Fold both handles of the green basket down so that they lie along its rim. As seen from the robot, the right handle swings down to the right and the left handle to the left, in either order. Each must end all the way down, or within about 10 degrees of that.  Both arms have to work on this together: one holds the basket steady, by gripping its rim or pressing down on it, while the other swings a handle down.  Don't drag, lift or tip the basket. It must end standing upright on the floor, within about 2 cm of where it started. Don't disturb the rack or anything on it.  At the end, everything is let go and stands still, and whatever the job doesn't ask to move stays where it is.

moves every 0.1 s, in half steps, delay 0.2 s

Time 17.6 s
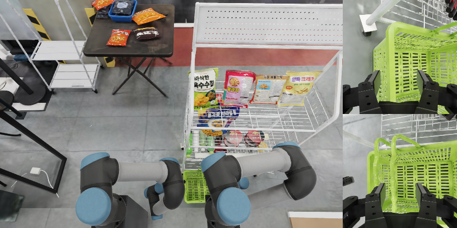C559 R586870332463589528593538501042 L526905333552580531584446501049

R491512497 L497512494500498502500
R492508499 L497512494
R494508499 L499512494503498504500
R492508499502498502500 L497512494
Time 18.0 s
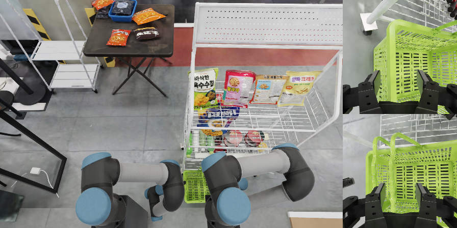C559 R586872331464589529593537501042 L527907332551580532584446501049

R494506499 L497508494
R492506499 L495508495
R494506499 L497508494500498502500
R494506499 L495508497
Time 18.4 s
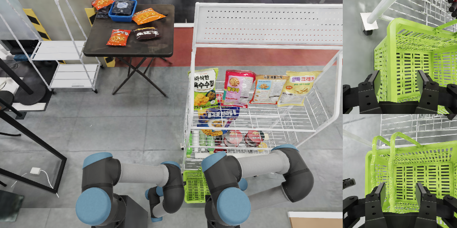C559 R585873331464588530593537502042 L527908331550580533585447501049

R494504499 L495508497
R491504497 L495508497
R491506497 L495508495500498502500
R492506499 L495508497
